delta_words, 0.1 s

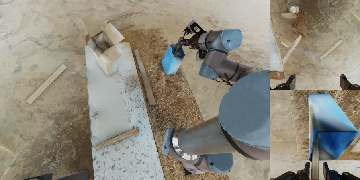R 318 559 589, -23 71 66, -96 -5 -27, 29. L -500 340 205, -9 88 47, -98 1 -21, 87. Camera 773, 8 89 44, 100 -9 0

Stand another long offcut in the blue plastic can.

R left 3 up 36 near 21 tipnear 1 ccw 1 tipright 1 close 1 L open 1
